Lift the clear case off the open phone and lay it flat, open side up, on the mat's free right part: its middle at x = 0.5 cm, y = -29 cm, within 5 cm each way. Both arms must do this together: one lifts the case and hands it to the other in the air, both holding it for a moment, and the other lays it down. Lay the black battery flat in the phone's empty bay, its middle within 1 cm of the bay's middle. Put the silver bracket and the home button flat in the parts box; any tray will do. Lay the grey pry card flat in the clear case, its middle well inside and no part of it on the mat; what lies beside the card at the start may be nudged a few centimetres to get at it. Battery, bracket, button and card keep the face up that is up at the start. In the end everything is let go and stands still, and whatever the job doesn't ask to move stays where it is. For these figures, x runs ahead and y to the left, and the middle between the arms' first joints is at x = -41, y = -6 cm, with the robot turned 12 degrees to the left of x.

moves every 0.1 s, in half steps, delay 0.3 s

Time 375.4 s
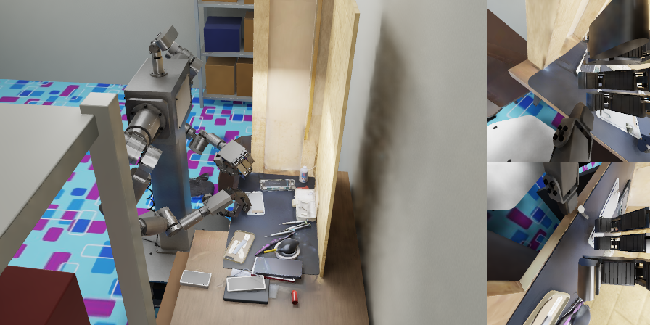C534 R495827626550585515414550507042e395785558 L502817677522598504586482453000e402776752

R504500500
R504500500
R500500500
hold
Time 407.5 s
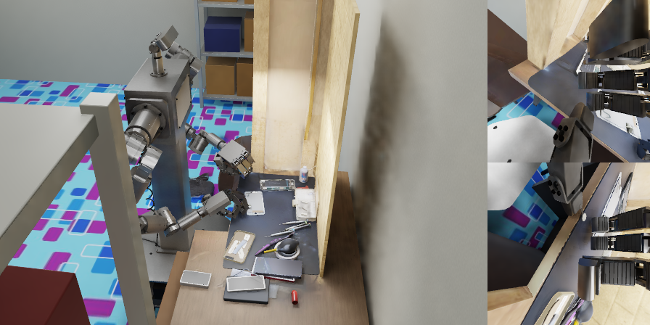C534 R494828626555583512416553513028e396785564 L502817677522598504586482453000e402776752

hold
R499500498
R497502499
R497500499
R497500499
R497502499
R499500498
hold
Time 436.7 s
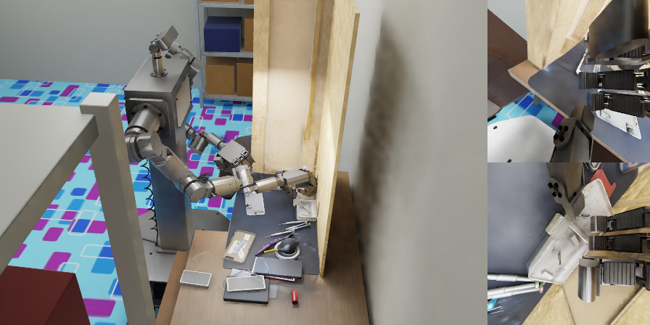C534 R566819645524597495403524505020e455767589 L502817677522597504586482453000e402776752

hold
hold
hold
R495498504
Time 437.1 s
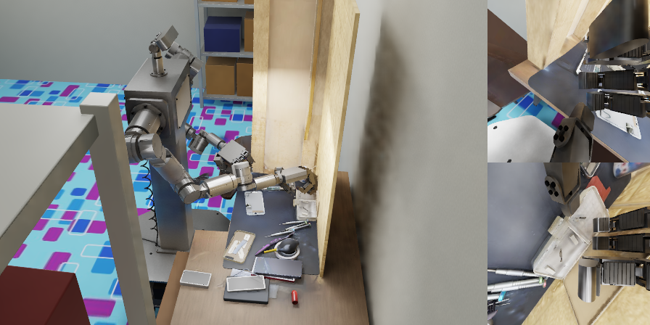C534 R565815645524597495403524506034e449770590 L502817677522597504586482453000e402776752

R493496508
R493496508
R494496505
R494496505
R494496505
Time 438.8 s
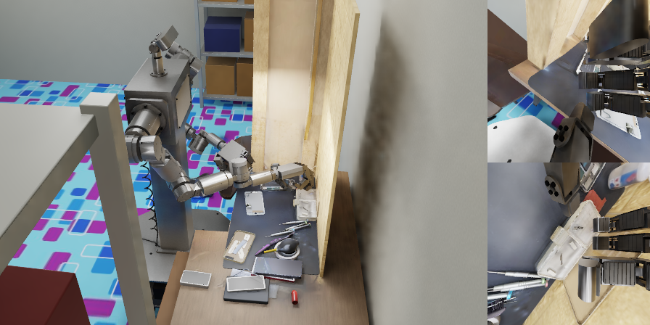C534 R561813648524597495403524506034e444772595 L502817677522597504586482453000e402776752

R497498503e499504494
R495498504
R496498502
hold
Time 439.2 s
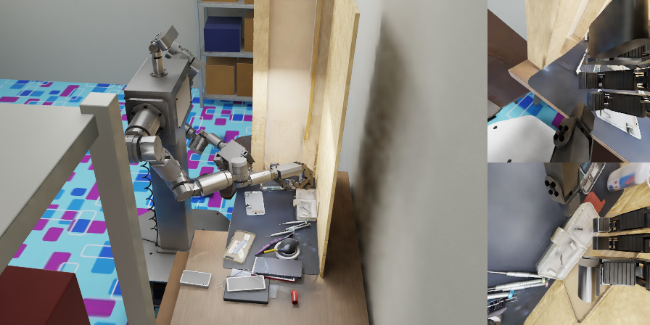C534 R560812649524597495403524506034e443772596 L502817677522597504586482453000e402776752

hold
hold
hold
hold
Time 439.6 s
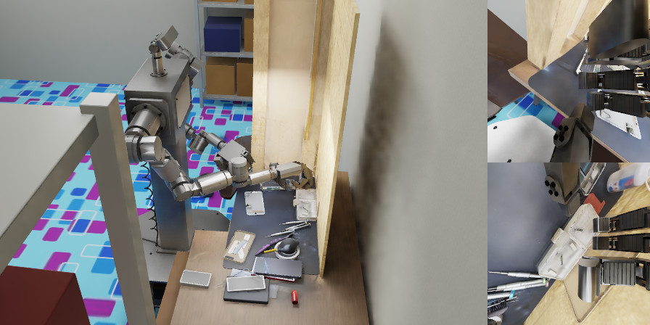C534 R560812649524597495403525506034e442772596 L502817677522597504586482453000e402776752

R493500499506496504507
R483500497512490508507
R478502495517488510513
R475502494518488512511
R482502495510490509505
R485500496510490507510
R483500497512490508510e499516468
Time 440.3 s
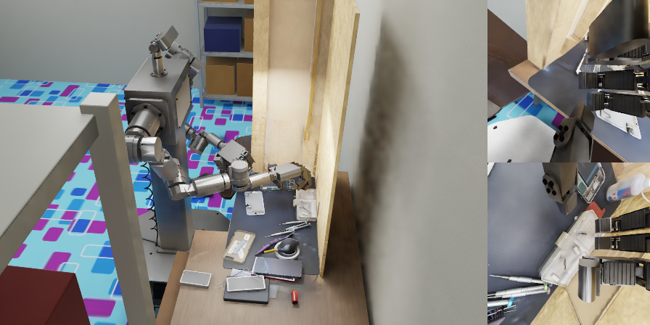C534 R556812648518598506402518501046e439773597 L502817677522597504586482453000e402776752

R484502494512492508505e502518460
R491504491504494505500
R491502495506494504511
R488500497509494505511
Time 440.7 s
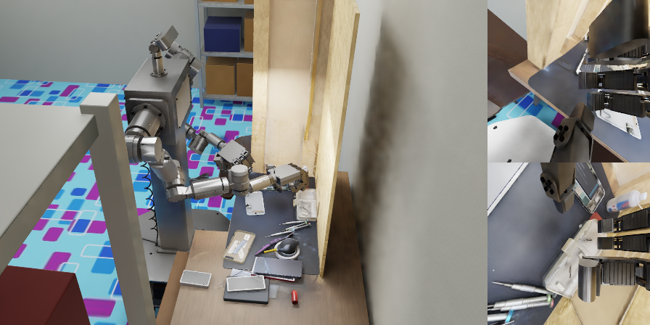C534 R552812647511598517401512496056e437774596 L502817677522597504586482453000e402776752

R487502495509494505505
R489502496507494506500e505510467
R489502496507494506500e508508468
R496502495
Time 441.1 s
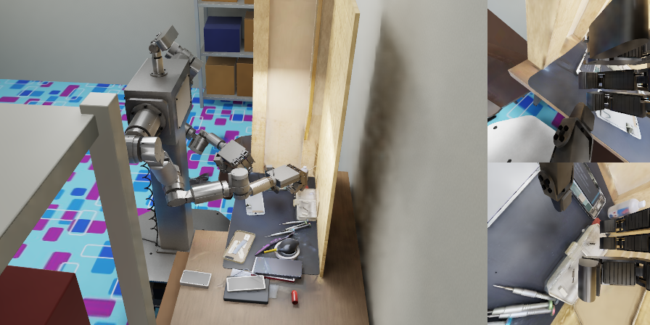C534 R549812647506597523401509491065e438776591 L502817677522597504586482453000e402776752

R497500497503498503510
R495500498506496504510
R492500497505496502505
R492500497505496502500
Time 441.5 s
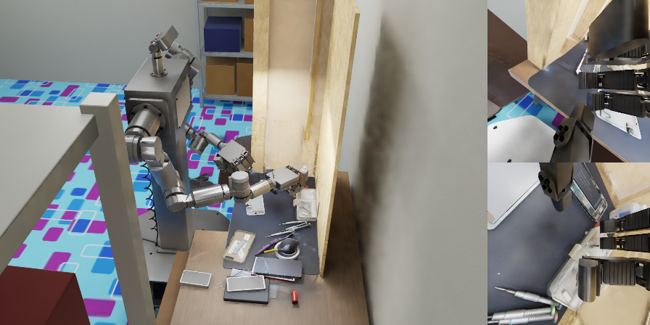C534 R548813646503596527401506488065e438777587 L502817677522597504586482453000e402776752

R493502499503496503500
R495500498503498503500
R497500499503498503500
R496500500
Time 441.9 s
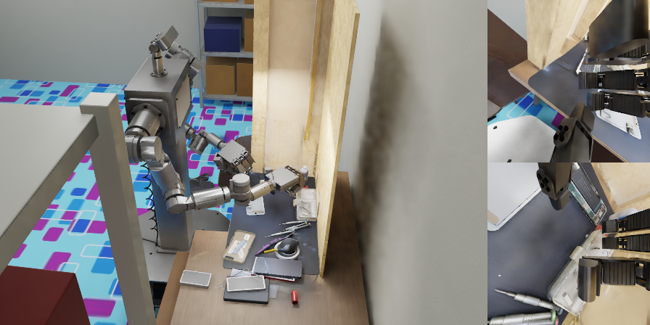C534 R546812645500595531401505485074e439778584 L502817677522597504586482453000e402776752

R495500498503498503500
R497502497
R497500499503498501506
R497500499503496501506
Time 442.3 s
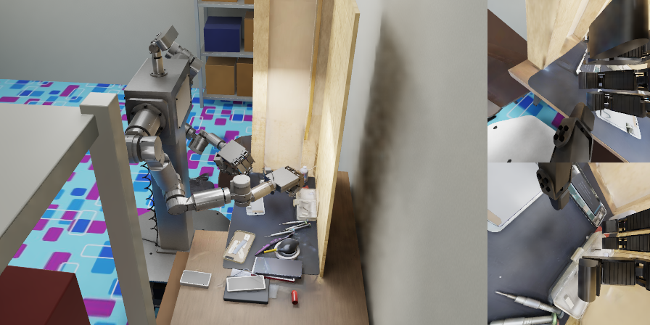C534 R546812645498594533401503484074e439778583 L502817677522597504586482453000e402776752

R495502498503496503500
R495500498
R497500499503498501500
R496502500503498503500
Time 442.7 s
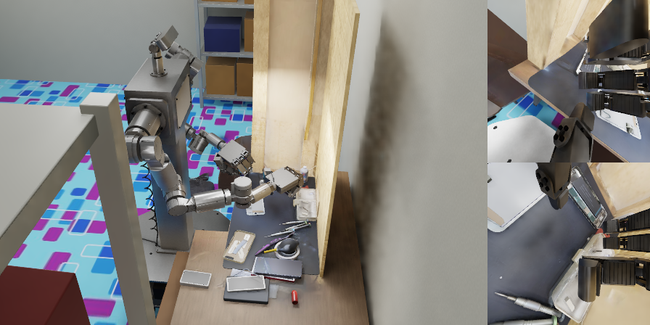C534 R545812645496593535402503482078e440778582 L502817677522597504586482453000e402776752

R496500500
hold
hold
hold
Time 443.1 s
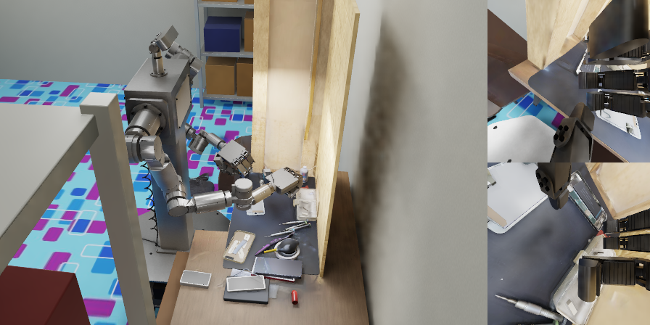C534 R544813645494593537402501481078e440778581 L502817677522597504586482453000e402776752

hold
R499502498
R499506498
R499506498
R500504500
R500506500501498502500
R499506498
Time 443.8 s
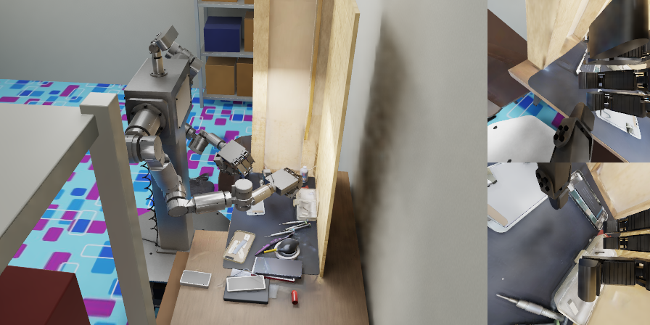C534 R544813644494593537402501481078e440778580 L502817677522597504586482453000e402776752

hold
R500504500
R500504500
R500504500
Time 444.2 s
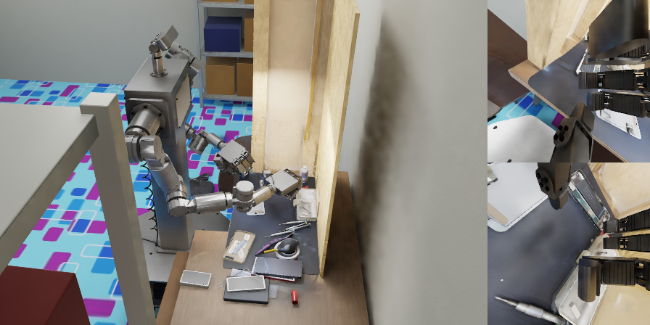C534 R544814644493592537402501480078e441777580 L502817677522597504586482453000e402776752

R499506498
R499504498
R500504500
R500504500
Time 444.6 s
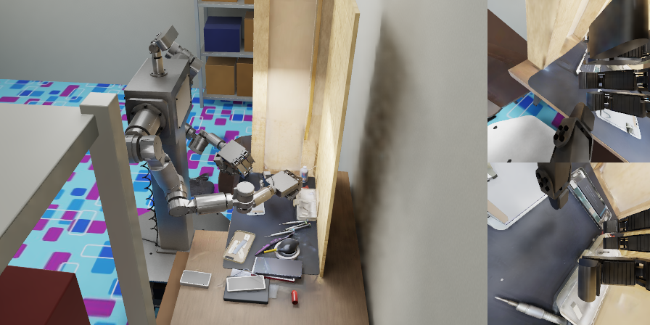C534 R544815644493593537402500480078e441777580 L502817677522597504586482453000e402776752

hold
hold
hold
hold
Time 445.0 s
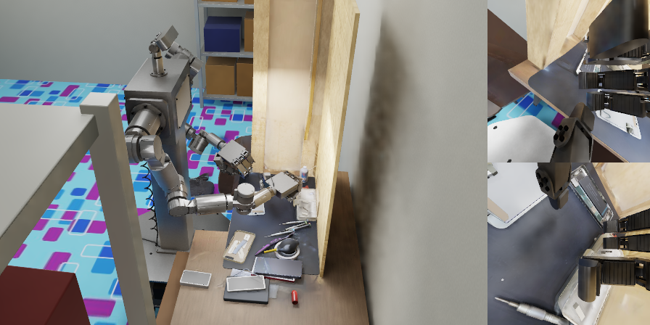C534 R543816643493593537402500480078e441777580 L502817677522597504586482453000e402776752

R500502500
R500504500
R500504500
R500504500
hold
R500502500
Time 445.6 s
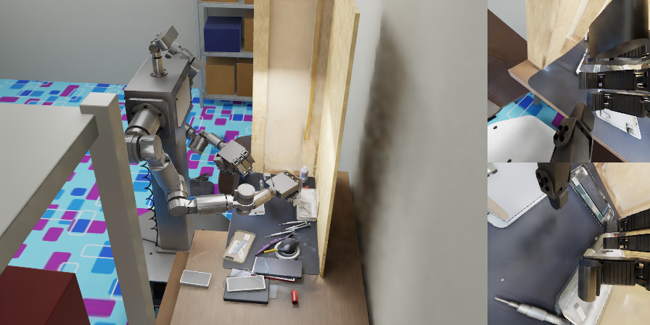C534 R544817643493593537402500480078e441777580 L502817677522597504586482453000e402776752

R500504500
R500504500
R500504500
hold
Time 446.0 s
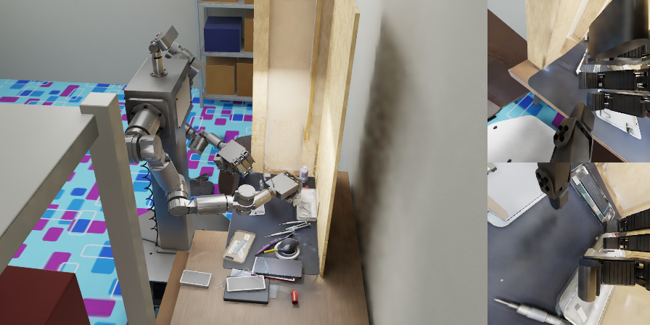C534 R544818643493593537402500480078e442777580 L502817677522597504586482453000e402776752

R501504502
R500504500
R500500500
hold
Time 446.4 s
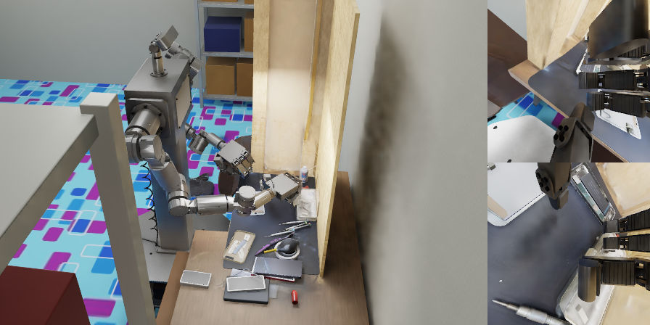C534 R544818643493593537402501480078e442777580 L502817677522597504586482453000e402776752

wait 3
R502496499
R505496498
R510500498
R512500497
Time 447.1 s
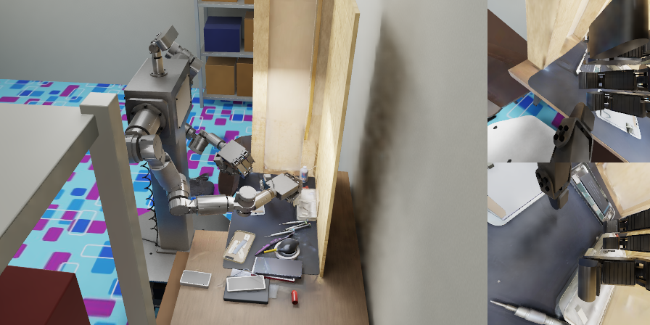C534 R544818643493592538402500480078e442776580 L502817677522597504586482453000e402776752

R514498496
R508498499
R506498499
R510500498
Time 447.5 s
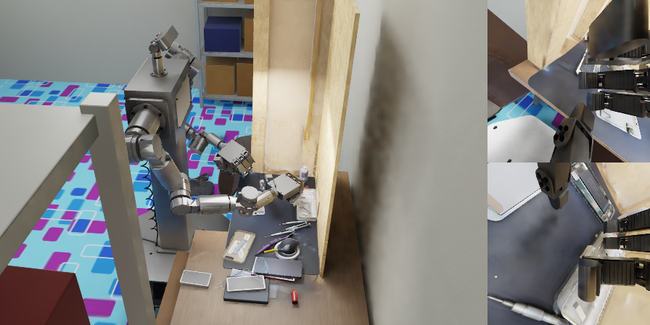C534 R546818643493593537402500480078e444775580 L502817677522597504586482453000e402776752

R507500497
hold
R502500499
R500492500
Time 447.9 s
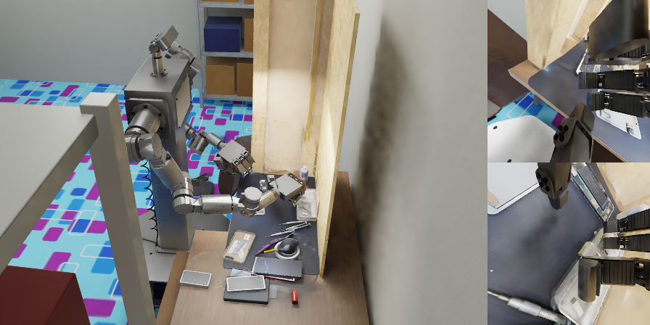C534 R547818642493593537402500480078e446774580 L502817677522597504586482453000e402776752

R496486502
R495478502
R489476505
R495488502
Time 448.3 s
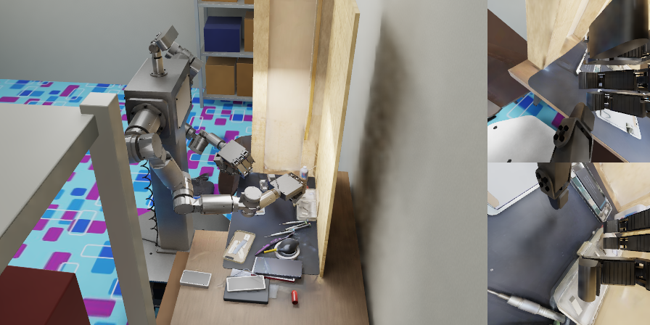C534 R548817642492592538402500480078e446774580 L502817677522597504586482453000e402776752

hold
hold
hold
R493484494494506496500
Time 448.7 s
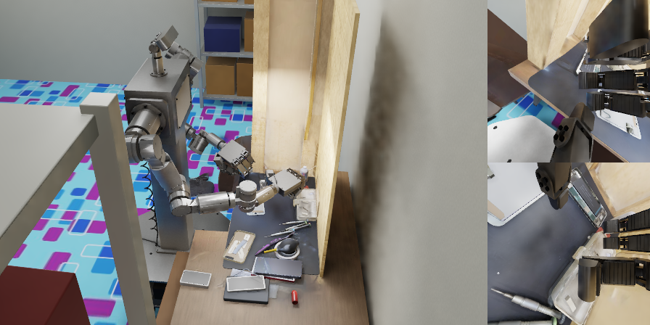C534 R546813643492592538402500480078e444776579 L502817677522597504586482453000e402776752

R489466490488510492500
R486458484482514488500
R485450481477518488500
R486458484480514489500
R488470488488510492500e465494544
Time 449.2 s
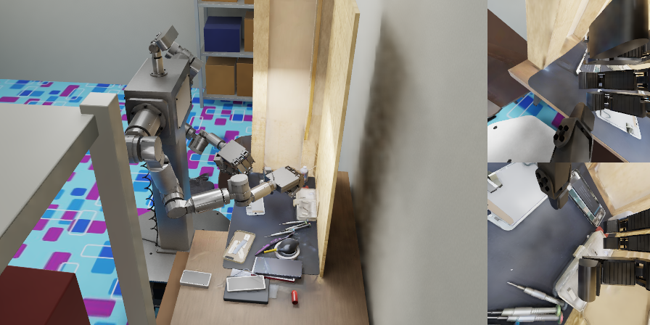C534 R544808641497594533401502485078e437779581 L502817677522597504586482453000e402776752

R494484496494506496500e485498515
hold
hold
hold
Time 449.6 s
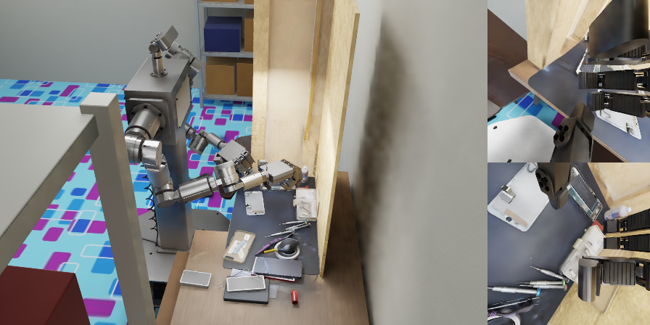C534 R542800638506597522400507494078e427778594 L502817677522597504586482453000e402776752

hold
hold
hold
hold
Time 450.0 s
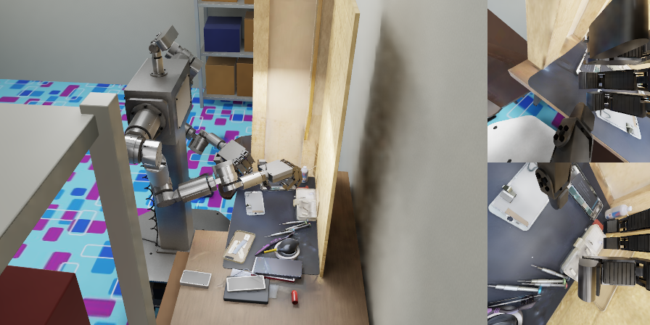C534 R541800638506598521400507494078e426779595 L502817677522597504586482453000e402776752

hold
hold
hold
hold
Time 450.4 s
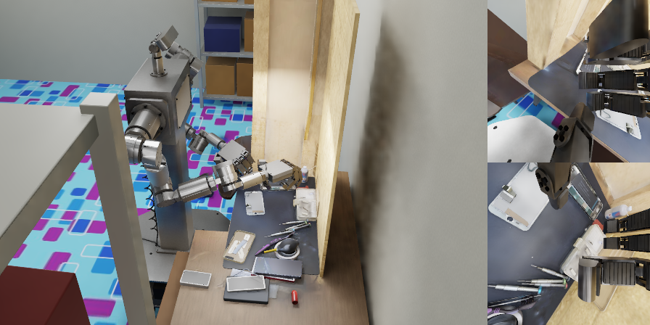C534 R541800638506598521400508494078e426779595 L502817677522597504586482453000e402776752

hold
hold
hold
hold
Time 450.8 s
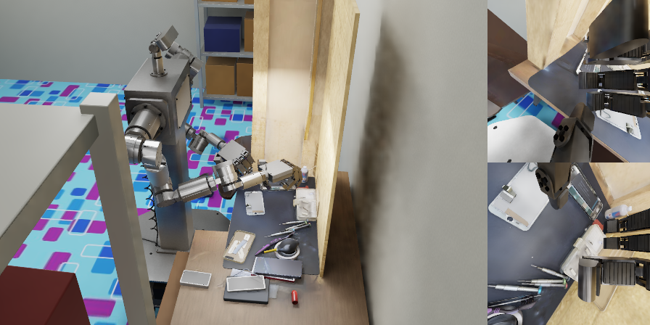C534 R541800638506598521400508494078e426779595 L502817677522597504586482453000e402776752

done
